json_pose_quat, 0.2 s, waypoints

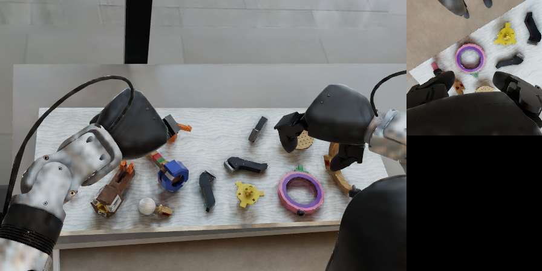R 307 -87 169, -4 1 -100, 46 89 -1, 55, tips -24 67 126, -23 130 118, -53 60 56. L 317 189 163, 41 16 -90, 45 -89 5, 94, tips 10 28 127, 11 139 131, 42 40 58. Camera -135 202 780, 61 -16 -78, -8 -99 14
{"right": {"position": [0.307, -0.087, 0.169], "rotation": [0.020, -0.239, -0.971, 0.000], "gripper": 0.055, "thumb": [-0.024, 0.067, 0.126], "index": [-0.023, 0.130, 0.118], "middle": [-0.053, 0.060, 0.056]}, "left": {"position": [0.317, 0.189, 0.163], "rotation": [0.029, -0.948, -0.229, -0.222], "gripper": 0.094, "thumb": [0.010, 0.028, 0.127], "index": [0.011, 0.139, 0.131], "middle": [0.042, 0.040, 0.058]}}

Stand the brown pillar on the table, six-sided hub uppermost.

{"right": {"position": [0.306, -0.053, 0.153], "rotation": [0.075, -0.234, -0.969, -0.017], "gripper": 0.051, "thumb": [-0.024, 0.066, 0.126], "index": [-0.023, 0.131, 0.118]}}
